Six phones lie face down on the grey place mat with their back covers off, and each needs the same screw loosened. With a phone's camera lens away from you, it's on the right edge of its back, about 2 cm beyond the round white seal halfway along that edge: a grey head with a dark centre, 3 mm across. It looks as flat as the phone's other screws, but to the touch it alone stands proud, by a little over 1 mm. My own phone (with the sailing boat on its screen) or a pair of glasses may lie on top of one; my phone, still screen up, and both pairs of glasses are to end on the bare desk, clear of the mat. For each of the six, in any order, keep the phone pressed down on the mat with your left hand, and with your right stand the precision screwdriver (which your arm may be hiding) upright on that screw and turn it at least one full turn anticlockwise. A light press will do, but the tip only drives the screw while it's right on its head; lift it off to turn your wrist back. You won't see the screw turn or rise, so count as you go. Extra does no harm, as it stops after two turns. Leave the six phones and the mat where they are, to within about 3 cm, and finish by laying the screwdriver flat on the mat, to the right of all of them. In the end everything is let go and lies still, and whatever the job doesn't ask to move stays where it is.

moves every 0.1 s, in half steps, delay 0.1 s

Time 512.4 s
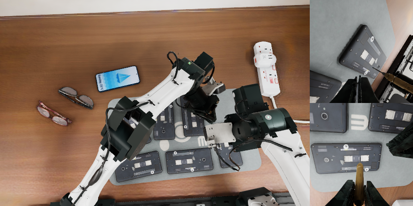C570 R558697300494598518501482598010 L545706314558570459557429459020

R538510549523632553500 L354446550528482525523
R540506548525632559500 L351454538527482529505
R547500542526628566500 L347458525526484531500
R550496539526626570500 L342460517526484531500
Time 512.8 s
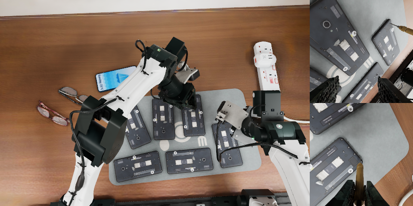C570 R567700310491591541565474571010 L522698320551581473570442458043

R549494532525614568500 L340464507525484533500
R546496529525602568500 L340468498522484534500
R532496516518576554500 L339472484520484535500
R520496509512554542500 L341478474519484537500
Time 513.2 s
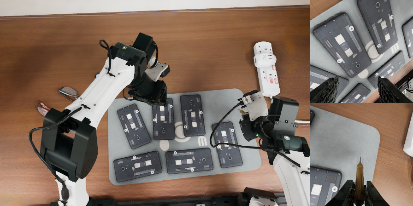C570 R575702315494581558597490524010 L498693321540591487582458461043

R508492506510532528500 L344480463516486538500
R505488504508518517500 L345484455514486539500
R503486503506510511500 L347488445511486540500
R504484506508506508500 L348492438510486542500
